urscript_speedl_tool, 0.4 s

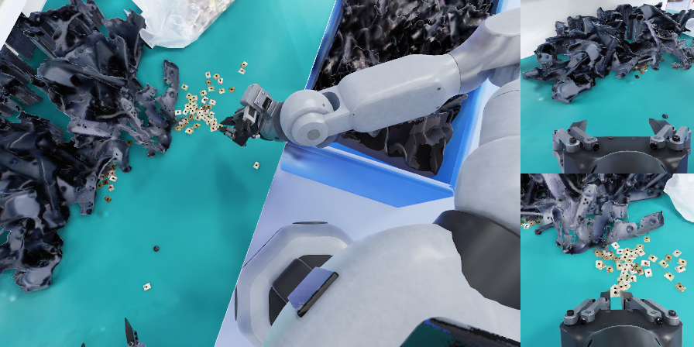R -92 856 294, -60 77 23, 40 4 91, 15. L -298 773 -149, -40 59 70, 86 -2 51, 90. Camera 906, 0 98 21, 100 0 0

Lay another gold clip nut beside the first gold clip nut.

speedl(in_tool([-0.021, -0.575, 0.052, 1.00, 0.26, -0.86]), a=5) # right
rq_move(255) # right
speedl(in_tool([0.000, 0.000, 0.000, 0.00, 0.00, 0.00]), a=5) # left
rq_move(0) # left
